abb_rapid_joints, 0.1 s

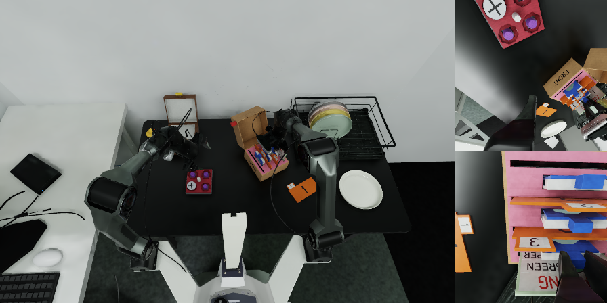R joints 12 126 -89 1 55 -107, 418 -215 107, 1 0 -100, 89 46 1, 16. L joints -22 95 -65 -27 49 -74, 312 90 238, 14 -44 -89, 87 -37 32, 77. Camera -167 10 1078, 51 -2 -86, -5 -100 -1
T_ROB_R: MoveAbsJ [12.0,126.0,-89.3,0.9,55.5,-107.1], vmax, fine, tool0;
T_ROB_R: g_MoveTo 15.6;
T_ROB_L: MoveAbsJ [-21.8,94.8,-64.9,-26.7,49.5,-74.0], vmax, fine, tool0;
T_ROB_L: g_MoveTo 76.9;

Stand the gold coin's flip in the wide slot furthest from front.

T_ROB_R: MoveAbsJ [12.0,126.0,-89.2,0.9,55.3,-107.1], vmax, fine, tool0;
T_ROB_R: g_MoveTo 0.0;
T_ROB_L: g_MoveTo 77.6;
